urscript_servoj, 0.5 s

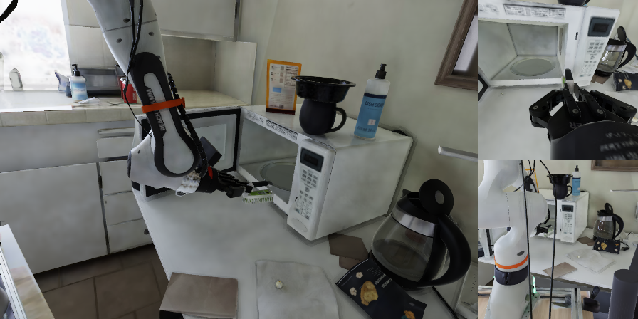R joints 20 35 -14 -129 -145 126 -5, 638 -41 145, 87 -39 -31, -40 -91 1, 20. Camera 66 -495 542, 70 60 -39, 68 -73 8
servoj([0.3547, 0.6187, -0.2446, -2.2572, -2.5228, 2.1948, -0.0807])
rq_move(196)

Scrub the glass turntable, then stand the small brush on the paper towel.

servoj([0.3181, 0.5512, -0.3382, -2.4322, -2.4060, 2.0957, -0.0104])
rq_move(255)
